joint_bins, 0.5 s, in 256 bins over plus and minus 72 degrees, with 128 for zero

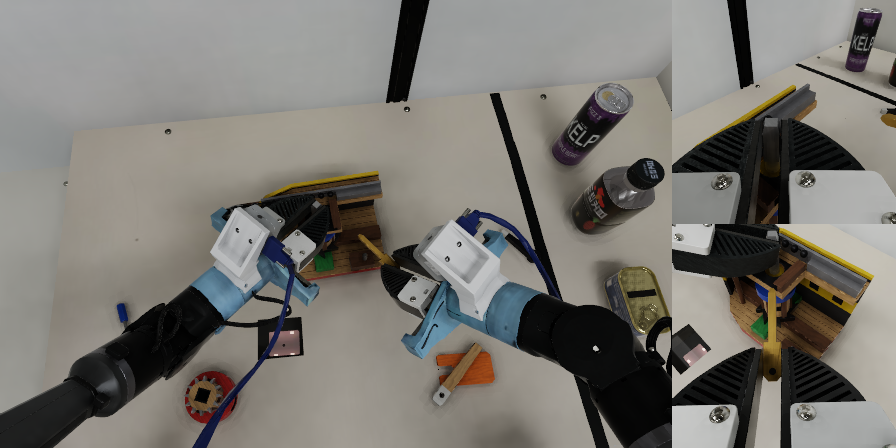R joints 8 65 -35 55 33 -75, 286 -133 156, 56 53 -64, 69 -73 0, 12. L joints -37 101 -44 18 -39 -12, 376 -37 147, 67 -71 -24, -73 -69 0, 12. Camera 121 -39 710, 38 -4 -92, -11 -99 0

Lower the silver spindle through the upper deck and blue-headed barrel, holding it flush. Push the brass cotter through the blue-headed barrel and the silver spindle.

148 141 127 93 116 167 0 129 128 128 129 126 128 0
